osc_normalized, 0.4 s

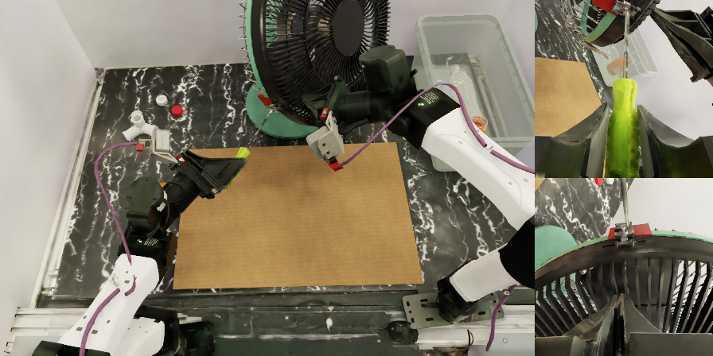R 363 -43 300, 36 82 -45, 24 38 89, 0. L 274 111 252, 70 -71 6, -43 -35 83, 23. Camera -171 63 942, 50 -1 -86, -11 -99 -5

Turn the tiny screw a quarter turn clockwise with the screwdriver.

[0.000, 0.000, 0.000, 0.000, 0.000, 0.000, 1.00, -0.007, 0.010, -0.006, -0.001, -0.002, 0.002, 1.00]
